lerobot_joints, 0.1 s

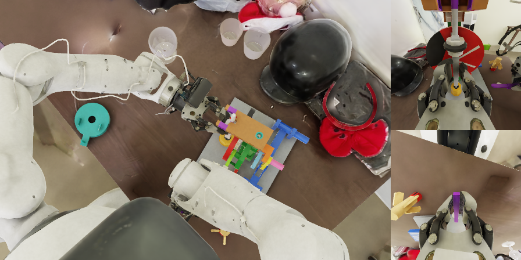R joints 22 -102 -47 -100 -76 -42 -11, 186 28 47, -26 -4 -97, -16 99 0, 14. L joints 35 -44 -1 -74 55 -33 50, 403 82 147, 19 -98 3, -98 -19 0, 14. Camera 203 -3 1264, 13 12 -98, 69 -72 0
{"right_j1.pos": 22.2, "right_j2.pos": -102.4, "right_j3.pos": -47.2, "right_j4.pos": -99.9, "right_j5.pos": -75.9, "right_j6.pos": -41.6, "right_j7.pos": -10.7, "right_grip.pos": 12, "left_j1.pos": 35.1, "left_j2.pos": -43.5, "left_j3.pos": -0.8, "left_j4.pos": -74.1, "left_j5.pos": 54.9, "left_j6.pos": -32.7, "left_j7.pos": 50.1, "left_grip.pos": 11}

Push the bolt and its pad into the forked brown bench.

{"right_j1.pos": 28.3, "right_j2.pos": -101.0, "right_j3.pos": -43.5, "right_j4.pos": -100.1, "right_j5.pos": -76.5, "right_j6.pos": -44.7, "right_j7.pos": -16.8, "right_grip.pos": 0, "left_j1.pos": 35.1, "left_j2.pos": -43.5, "left_j3.pos": -0.8, "left_j4.pos": -74.1, "left_j5.pos": 54.9, "left_j6.pos": -32.7, "left_j7.pos": 50.1, "left_grip.pos": 0}
